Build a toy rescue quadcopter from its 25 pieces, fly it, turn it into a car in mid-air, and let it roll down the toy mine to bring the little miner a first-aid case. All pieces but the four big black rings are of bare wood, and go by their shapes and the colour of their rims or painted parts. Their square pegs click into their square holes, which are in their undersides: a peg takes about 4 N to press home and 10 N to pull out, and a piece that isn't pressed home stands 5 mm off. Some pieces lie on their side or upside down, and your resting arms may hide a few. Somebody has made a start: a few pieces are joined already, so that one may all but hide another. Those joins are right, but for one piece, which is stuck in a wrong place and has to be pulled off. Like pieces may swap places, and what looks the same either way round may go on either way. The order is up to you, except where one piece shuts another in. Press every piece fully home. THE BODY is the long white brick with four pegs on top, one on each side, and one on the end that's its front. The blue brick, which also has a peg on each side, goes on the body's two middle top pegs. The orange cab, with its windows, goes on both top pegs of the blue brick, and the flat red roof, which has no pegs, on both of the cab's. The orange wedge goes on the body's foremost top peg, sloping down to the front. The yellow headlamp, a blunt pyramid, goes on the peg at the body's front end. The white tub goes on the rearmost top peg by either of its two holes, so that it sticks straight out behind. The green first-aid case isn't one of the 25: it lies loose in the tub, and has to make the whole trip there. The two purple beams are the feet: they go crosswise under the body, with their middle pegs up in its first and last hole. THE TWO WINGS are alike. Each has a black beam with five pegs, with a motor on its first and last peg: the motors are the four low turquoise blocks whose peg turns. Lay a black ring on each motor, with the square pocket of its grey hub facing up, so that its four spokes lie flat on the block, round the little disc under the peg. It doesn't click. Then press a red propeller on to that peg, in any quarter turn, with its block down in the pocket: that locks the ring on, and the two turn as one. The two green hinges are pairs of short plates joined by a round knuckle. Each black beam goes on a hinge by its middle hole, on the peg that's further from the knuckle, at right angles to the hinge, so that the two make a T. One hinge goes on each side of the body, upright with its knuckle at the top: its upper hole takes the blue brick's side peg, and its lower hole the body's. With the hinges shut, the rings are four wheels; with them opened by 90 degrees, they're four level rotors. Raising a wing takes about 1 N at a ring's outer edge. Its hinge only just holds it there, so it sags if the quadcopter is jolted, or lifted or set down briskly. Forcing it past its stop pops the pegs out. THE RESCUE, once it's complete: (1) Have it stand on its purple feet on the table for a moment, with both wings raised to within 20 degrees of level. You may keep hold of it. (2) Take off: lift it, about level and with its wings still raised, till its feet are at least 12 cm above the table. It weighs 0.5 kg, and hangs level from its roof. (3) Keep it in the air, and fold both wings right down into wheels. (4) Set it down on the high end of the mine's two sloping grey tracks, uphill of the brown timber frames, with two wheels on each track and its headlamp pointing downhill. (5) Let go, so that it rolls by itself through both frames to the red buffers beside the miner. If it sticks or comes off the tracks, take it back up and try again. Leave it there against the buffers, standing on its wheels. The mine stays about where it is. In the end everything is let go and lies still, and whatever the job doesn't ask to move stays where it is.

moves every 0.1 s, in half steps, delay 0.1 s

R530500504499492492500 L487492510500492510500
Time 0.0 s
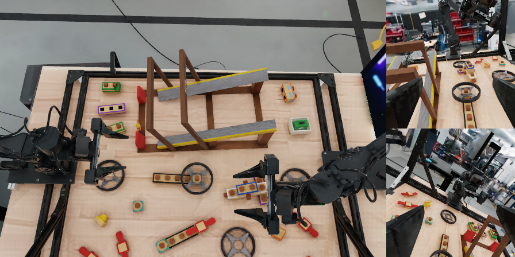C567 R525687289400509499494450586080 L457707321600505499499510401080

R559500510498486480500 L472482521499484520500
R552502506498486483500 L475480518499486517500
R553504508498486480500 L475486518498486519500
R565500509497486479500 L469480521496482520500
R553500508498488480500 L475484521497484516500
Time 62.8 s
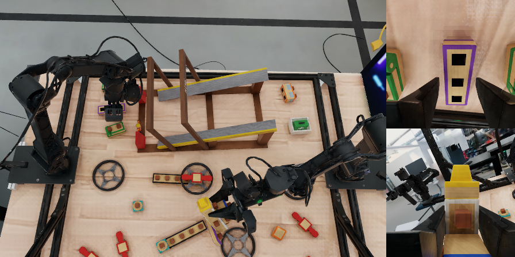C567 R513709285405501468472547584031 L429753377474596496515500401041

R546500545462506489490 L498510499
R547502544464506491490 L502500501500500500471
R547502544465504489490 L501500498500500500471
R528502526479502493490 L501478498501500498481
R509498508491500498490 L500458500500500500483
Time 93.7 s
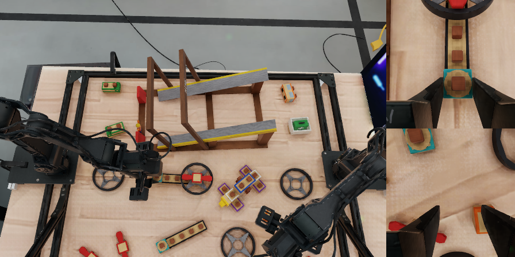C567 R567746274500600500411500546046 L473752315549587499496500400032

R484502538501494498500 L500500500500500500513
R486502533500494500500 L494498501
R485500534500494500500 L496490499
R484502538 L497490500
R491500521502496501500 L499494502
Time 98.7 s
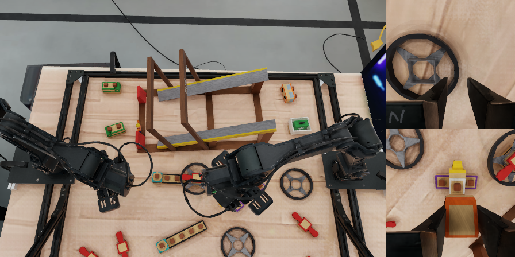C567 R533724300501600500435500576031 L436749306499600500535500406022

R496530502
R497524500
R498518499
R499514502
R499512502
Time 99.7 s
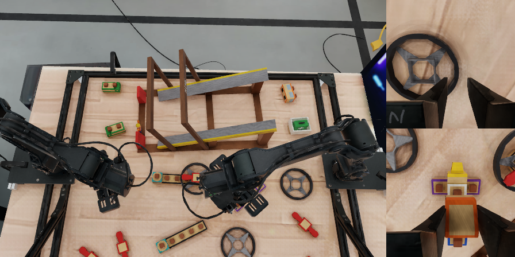C567 R532733300501600500436500577031 L436749306499600500535500406022

hold
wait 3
R500510500497500500490
R499520502
R499522502499500502490
R498518499
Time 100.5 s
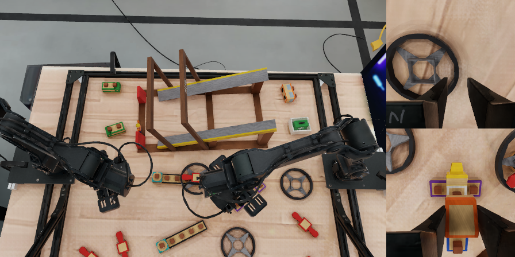C567 R532735301500600500437500577031 L436749306499600500535500406022

R500514497
R500514500499500502490
R500512500
R500512500
R500510500
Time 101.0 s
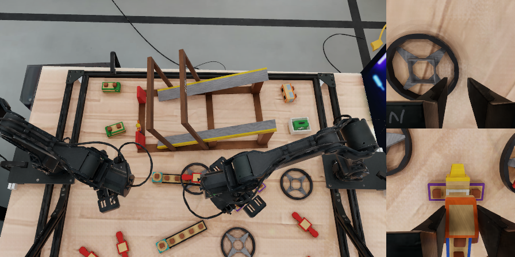C567 R532739301499600499437500577031 L436749306499600500535500406022

R500508500
R500504500
hold
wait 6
R503504500499500502490
R503508500
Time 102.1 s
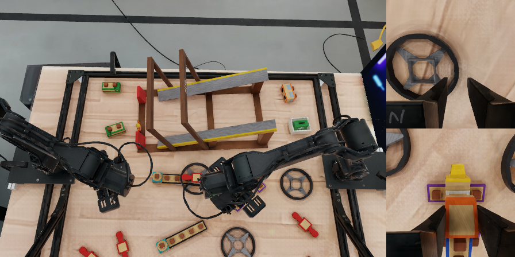C567 R532740301499600499437500577031 L436749306499600500535500406022

R503510500499500502490
R502506501
R502510501
R503508500
R502510501
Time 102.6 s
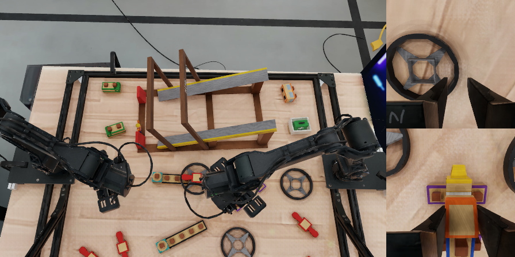C567 R532742301497600498436500577031 L436749306499600500535500406022

R502516501
R503512500
R503506500
R503504503
R503504503
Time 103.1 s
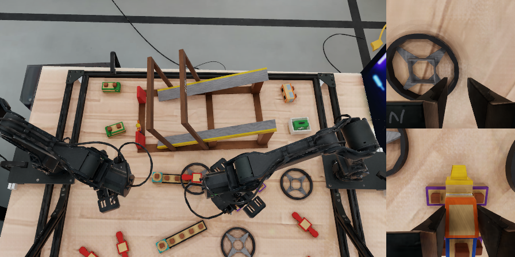C567 R532743301497600498436500577031 L436749306499600500535500406022

R502504501
R503504500
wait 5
R503510503
R503516503
R507518501
R506512499
R504508501
R504508501
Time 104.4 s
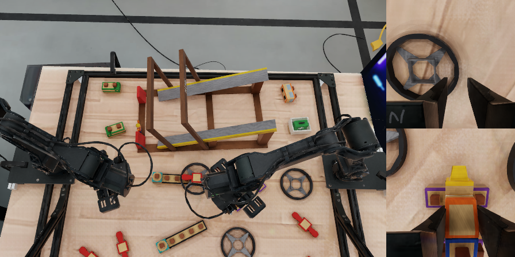C567 R532744301496600497437499577031 L436749306499600500535500406022

R502500501
R497490500
R499494502
hold
hold
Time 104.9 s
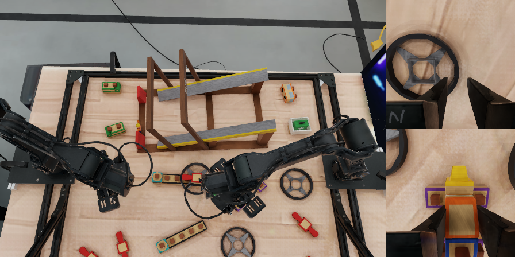C567 R533744301498600498437500577031 L436749306499600500535500406022

hold
hold
R500500500500500500516 L501514498
R501500498500500500516 L500532500500502500500
R501484498500500500513 L500540500
R502468501 L503540500
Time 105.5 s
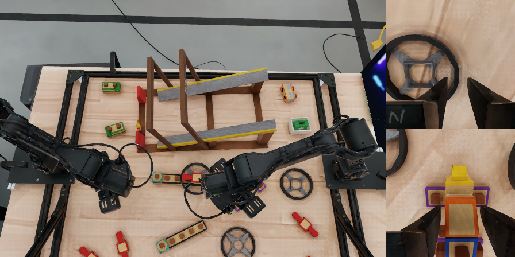C567 R532744301498600498437500577044 L436753306500600500534500406022

R511452515496502502500 L500524500
R524444530492506504500 L500506500
R522458526492506504500
R527468533490506502533 L502500501500500500478
R537470541487506503533 L500500500501502498478
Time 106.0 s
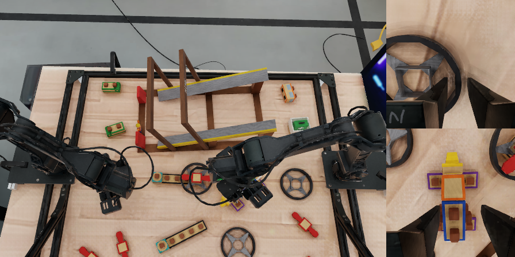C567 R537732306495600493439503579056 L436757306499600500534500406011

R543466551485508503522 L503500500501502498490
R526480532490506502505
R524480530490506502500 L499486502
R533474538487506503500 L500474500
R543464551486510504500 L503466500
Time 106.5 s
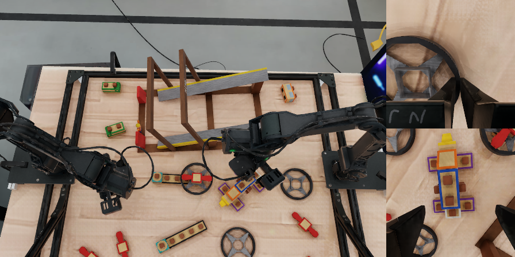C567 R544724317491598482445510583078 L436755306500600500533500406006

R526478532490506502500 L500478500
R524480530490506502500 L521478497500506500496
R532474540487506503500 L541474498500512500496
R543468551485508503500 L552468496498516499496
R527480530490506502500 L531482497500510500496
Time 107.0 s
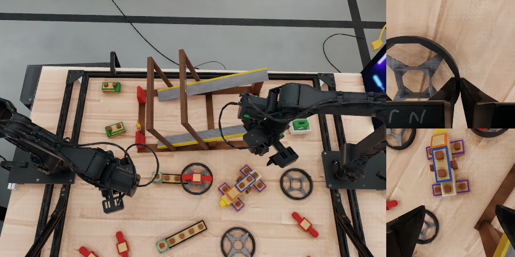C567 R553717327488595473450518585078 L443748306500600500527500404006

R524484533492506504500 L537482497501510498496
R533486545491508505500 L552478494501516498496
R539486553488508505500 L559474494501518498496
R538502552489508507500 L562480494501520498496
R535514555491508508500 L565484497500520500496
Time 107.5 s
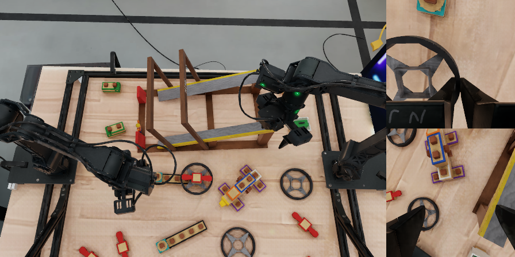C567 R560714338481592465454523586078 L454743304500600500515500401006

R535518555492508509500 L563486495500518500496
R534522554494508511500 L562490494501518498496
R534530554495508509500 L563494493501518498496
R534536556495508509500 L565498494501520498496
R520524535498504506500 L544498497500514500496
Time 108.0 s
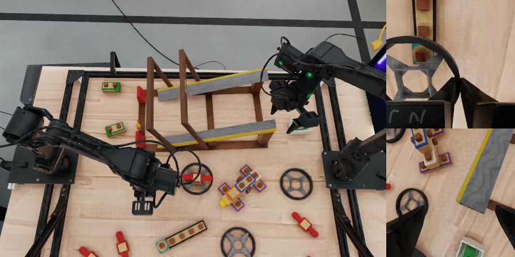C567 R569720352471588462459524588078 L470742303500600500499500400006

R520522535498506509500 L516500500
R527528543498508512500
R534536556497510513500
R519522534499504507500
R520522535501506508500
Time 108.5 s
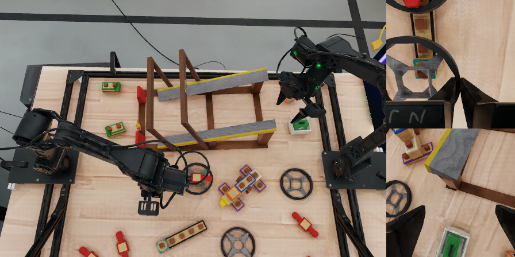C567 R575727363461585464462521590078 L472742304499600500496500400006

R526528544501508511500
R535536555500510513500
R520522535501506508500
R522522533501506508500
R526528544503508513500
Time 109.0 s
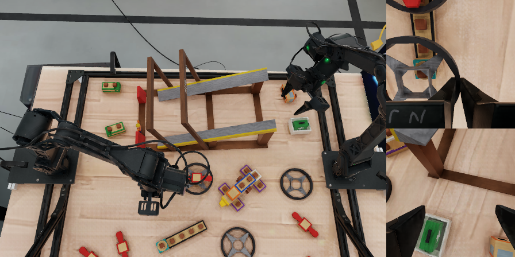C567 R580733372452581467466518592078 L472742303499600500496500400006

R534534556503512515500
R521520538504508508500
R522520536504508508500
R526528547505510512500
R532532555507512514500
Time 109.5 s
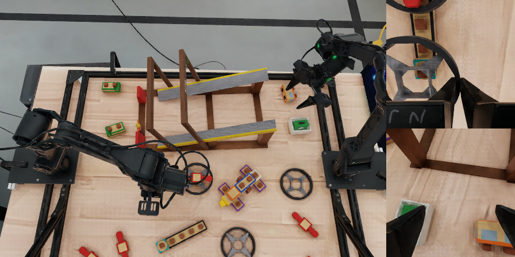C567 R587740384441576474473511596078 L472742304499600500496500400006

R519520537505506509500
R515516528505506507500
R515516528505508507500
R515516528505508507500
R512514523503504505500
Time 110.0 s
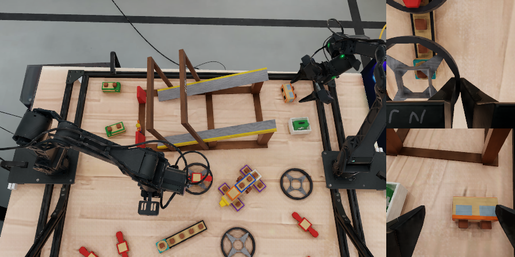C567 R592745393434573483479504598078 L472742303499600500496500400006

R507510516502502504500
R507508514503504503500
R505506512
R505506509
R505506509500502503500
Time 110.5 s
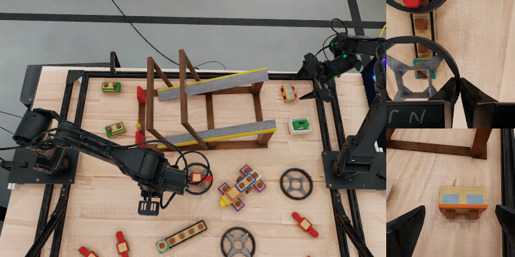C567 R594747396432572486481502598078 L472742303499600500496500400006

R505506507
R505506507503502503500
R502504507
hold
hold
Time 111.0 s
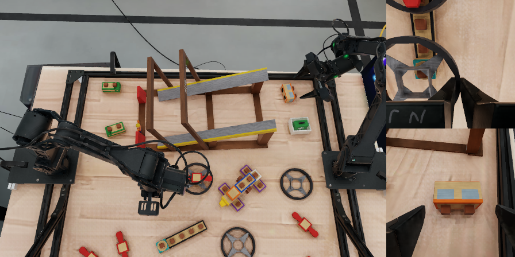C567 R595748398431571488482500598078 L472742303499600500496500400006

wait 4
L501512498501498498496
L501522498
L500526497
L498520499
L498516499
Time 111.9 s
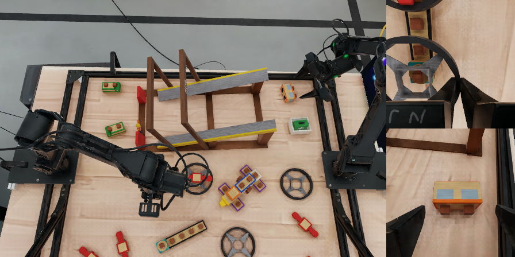C567 R595748398431571488482500598078 L472746303500600500497500400006

L499512502
L500512500
L500512500
L502510501
L499512502
